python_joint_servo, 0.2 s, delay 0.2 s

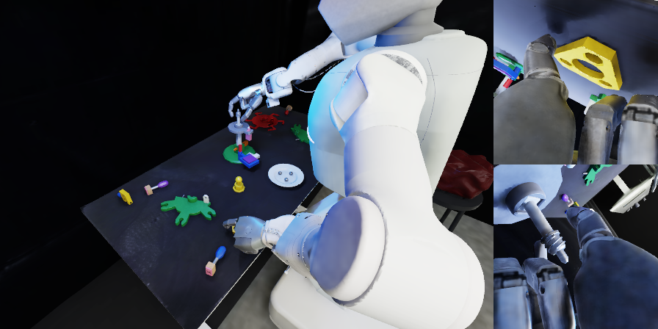R joints 102 -35 -29 93 -55 -17 -12, 506 14 193, 1 61 -79, -100 -2 -2, 42, tips -51 -68 202, -48 -121 203, -26 -75 100, -5 -78 93, 13 -85 83. L joints 120 -115 -92 119 -108 -44 -28, 206 321 9, 38 -34 -86, 68 73 1, 94, tips -58 45 197, -60 155 197, -25 77 99, -4 79 94, 15 84 84. Camera -80 660 622, 51 -60 -62, -77 -64 0
right.servo_j([1.778, -0.606, -0.511, 1.619, -0.960, -0.292, -0.203])
right.gripper.move(0.042)
right.move_thumb(-0.051, -0.068, 0.202)
right.move_index(-0.048, -0.121, 0.203)
right.move_middle(-0.026, -0.075, 0.100)
right.move_ring(-0.005, -0.078, 0.093)
right.move_little(0.013, -0.085, 0.083)
left.servo_j([2.099, -2.010, -1.613, 2.080, -1.889, -0.777, -0.487])
left.gripper.move(0.094)
left.move_thumb(-0.058, 0.045, 0.197)
left.move_index(-0.060, 0.155, 0.197)
left.move_middle(-0.025, 0.077, 0.099)
left.move_ring(-0.004, 0.079, 0.094)
left.move_little(0.015, 0.084, 0.084)

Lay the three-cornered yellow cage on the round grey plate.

right.gripper.move(0.045)
right.move_thumb(-0.051, -0.069, 0.202)
right.move_middle(-0.026, -0.076, 0.100)
left.servo_j([2.142, -2.023, -1.647, 2.065, -1.901, -0.768, -0.491])
left.gripper.move(0.096)
left.move_thumb(-0.058, 0.046, 0.198)
